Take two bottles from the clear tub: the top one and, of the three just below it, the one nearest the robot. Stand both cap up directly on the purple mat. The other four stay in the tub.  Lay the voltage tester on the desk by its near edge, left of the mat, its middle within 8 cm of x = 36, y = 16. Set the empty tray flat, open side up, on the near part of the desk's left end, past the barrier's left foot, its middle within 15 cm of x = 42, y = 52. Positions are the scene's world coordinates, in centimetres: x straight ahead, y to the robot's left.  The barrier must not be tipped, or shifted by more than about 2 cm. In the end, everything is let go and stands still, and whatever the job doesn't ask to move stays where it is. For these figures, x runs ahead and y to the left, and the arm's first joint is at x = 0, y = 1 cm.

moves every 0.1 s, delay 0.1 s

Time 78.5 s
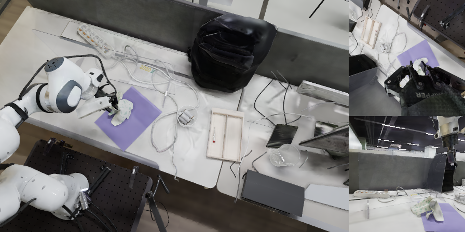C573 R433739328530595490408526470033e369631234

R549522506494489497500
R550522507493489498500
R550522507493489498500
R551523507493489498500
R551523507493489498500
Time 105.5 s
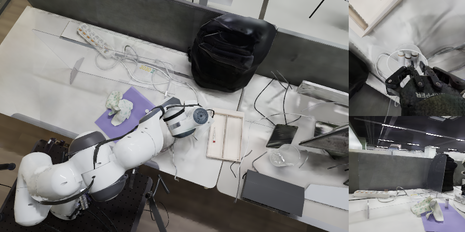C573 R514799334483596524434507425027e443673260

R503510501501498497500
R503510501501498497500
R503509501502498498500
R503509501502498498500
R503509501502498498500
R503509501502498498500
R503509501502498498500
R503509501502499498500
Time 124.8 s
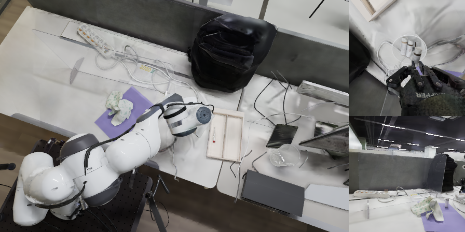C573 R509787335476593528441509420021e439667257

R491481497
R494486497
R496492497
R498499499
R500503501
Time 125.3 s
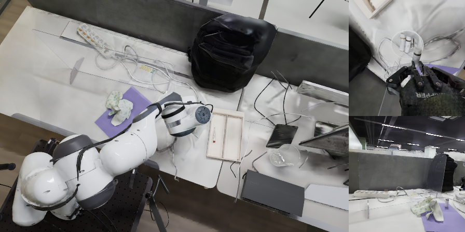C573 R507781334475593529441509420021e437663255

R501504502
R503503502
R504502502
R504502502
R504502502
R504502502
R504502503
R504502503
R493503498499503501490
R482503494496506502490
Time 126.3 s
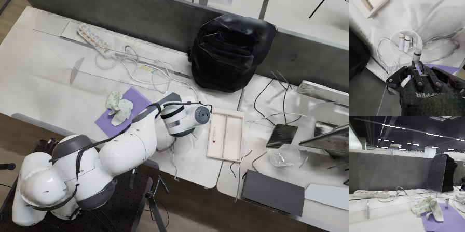C573 R506781334475592529440508420021e437662255

R474502490491511505490
R468501487487515507490
R467498485483518508490
R467495483481518509490
R468493482480518510490
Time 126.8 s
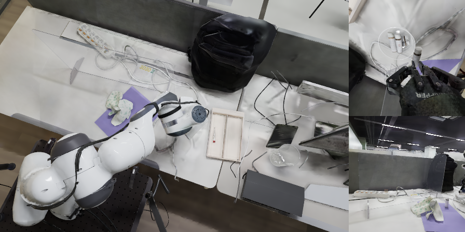C573 R499784333470592524428495431021e436662257

R469492481479518510490
R470493480479519510490
R471494481479519510490
R472494481480519509490
R473494482480519510490
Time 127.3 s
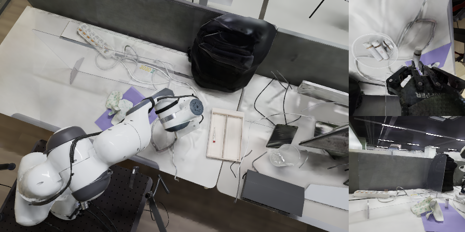C573 R489784329461591512416470455021e433660261

R474493483480519510490
R474492484481519510490
R476492486481519510490
R476492486481519510490
R476493487481519510490
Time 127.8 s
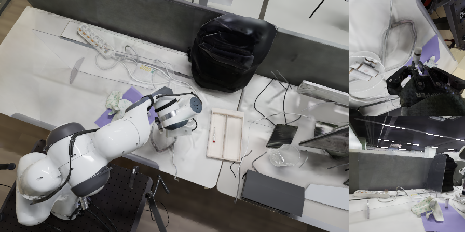C573 R479785325451587503414451485021e432660264

R476494488481519511490
R476495488481520511490
R477497489481520511490
R478498489481520511490
R477500490481519512490
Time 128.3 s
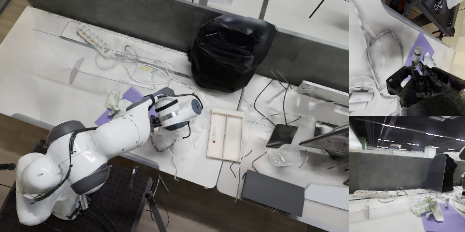C573 R470783321439579499422440518021e432661266

R477500490481519512490
R477500490481519512490
R478500490481519512490
R478500490481519512490
R477500490480520512490
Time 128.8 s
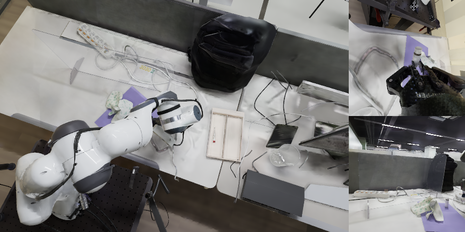C573 R462784319428569500439437549021e434663266

R476500489480520512490
R474500489480519512490
R473500488480519512490
R472500487480519512490
R471500487480519512490
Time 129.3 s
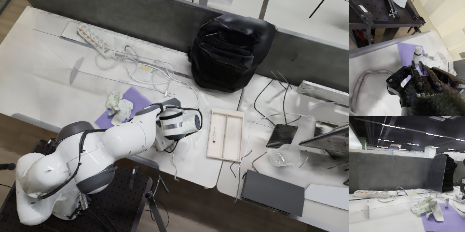C573 R454785317419559505464444575021e436665266

R471500487481519512490
R470499487481519512490
R471500487480520512490
R471500486480520512490
R472501486480520512490
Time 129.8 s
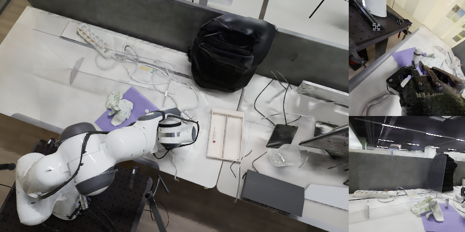C573 R446787314414549515492459591021e436665265

R472502487481520512490
R473505487481520511490
R475507488481520511490
R475512488480520510490
R475516488480521511490e498497500
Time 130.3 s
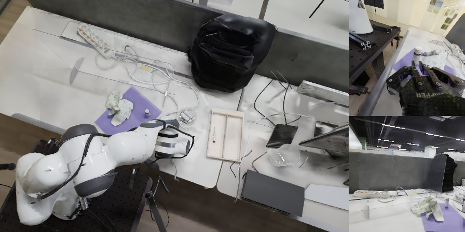C573 R438790311412540527520480596021e437666264

R476521489484516508490
R479524489488512506490
R482524492491507504490
R486518494493504503490
R489515496494502501490
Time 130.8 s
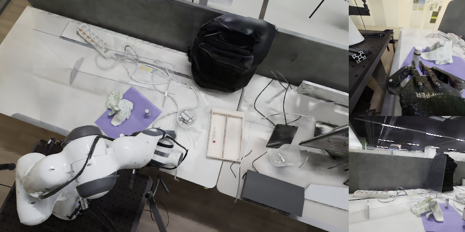C573 R432798309414536537538496592021e438668263

R492513496495501500490
R493511496496500500490
R493511496496500500490
R494510496497500500490
R495511496497500500490
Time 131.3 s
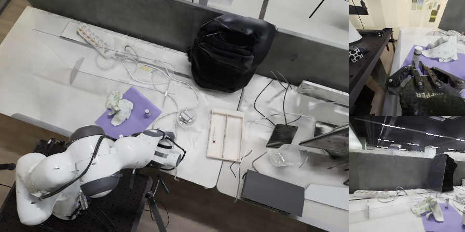C573 R431802308415536537539498592021e440670264

R495511496
R496510497
R497507497
R498505497
R498504497
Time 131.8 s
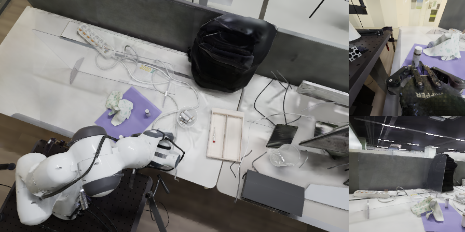C573 R430805308415536538540499592021e441672264

R498504498
R498504498
R498504498
R498504498
R498504497
R498504498
R498504497
R498504497
R498504497
R498504498
R498505497
R498506497
R498506497
R498507497
R499506497498499500529
R499506497498499500529
R499506497498499500529
R499505498499499500520
R507497496499500500510
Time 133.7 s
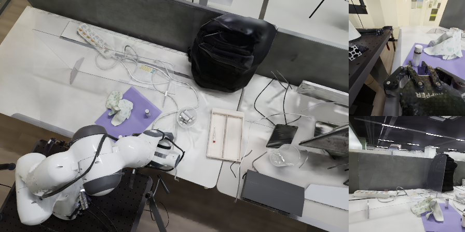C573 R429806308414536537540500592045e441672265

R514490494
R522478490500500499500
R526467487
R522454487502496499500
R518445487503494497500
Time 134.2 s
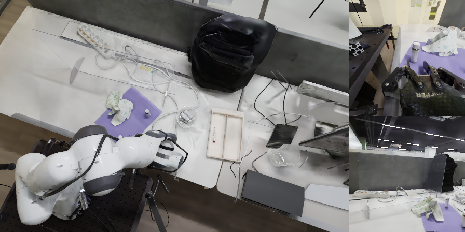C573 R436805306416538538540499592051e440672265

R513440488504490493500
R510439488506487490500
R514443489507484487500
R518449490509482486500
R523460491510481485500
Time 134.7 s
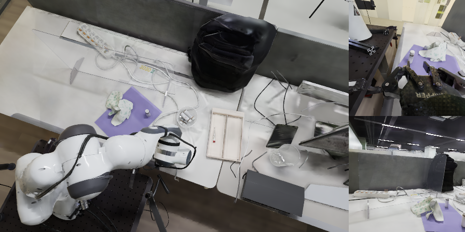C573 R445789305417546531530490595051e434662263

R530469492510481485500
R536478493510480485477
R539485494510480485477
R541490495510480485481
R543494495510480484491
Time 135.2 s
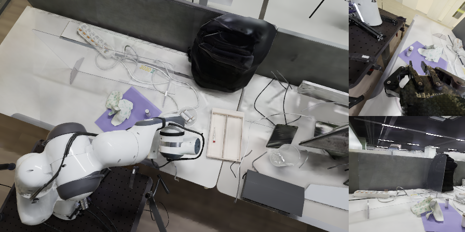C573 R458781305422560521506474596032e430657263

R546498496510480484500
R547501497510480483500
R548504497510480483500
R549505498509480483500
R549505498509480484500
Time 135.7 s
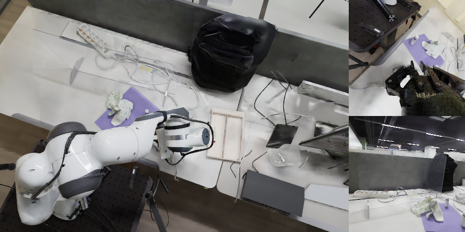C573 R474780306433573514479464591027e431658264

R550504498509480484500
R551504498510481484500
R551504498510481483500
R551503498510481483500
R551503498509480483500
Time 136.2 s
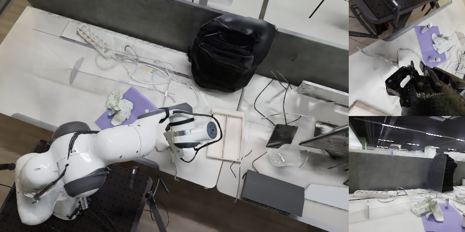C573 R492781307448585511453461579027e433660264

R551502498509480484500
R551502497509480484500
R552503497510481484500
R553503497510481484500
R553502496510481484500
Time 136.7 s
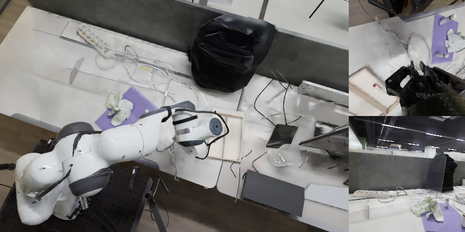C573 R509783309465593511429465561027e435663265

R553502497510481483500
R553502498510481483500
R552502498510481483500
R552501498510481483500
R553501498510480483500
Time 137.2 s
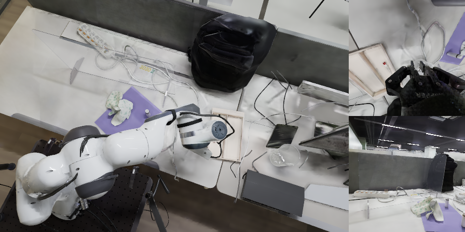C573 R527784310482597518412476541027e438667263

R554501498510480483500
R554502499510481483500
R554504499509483484500
R552506499508485486500
R541505499506489490500
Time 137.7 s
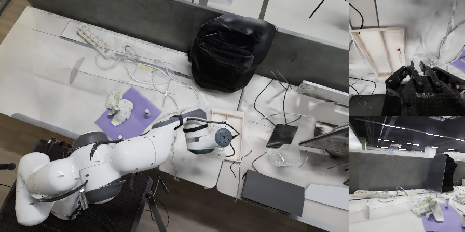C573 R544785311497596527402491520027e443673260

R537506499504491492500
R534506499503493494500
R532506499503494495500
R526504498502495496500
R522505496501496497500
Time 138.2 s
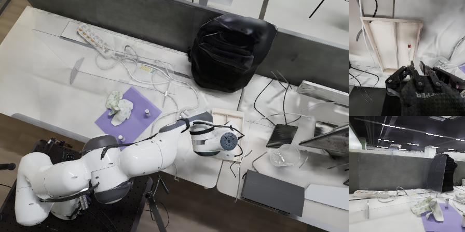C573 R554789312502595531401498512027e447682259

R518505495501497498500
R516504494500497499500
R514504494500497500500
R512502494500497500500
R511503494500497500500
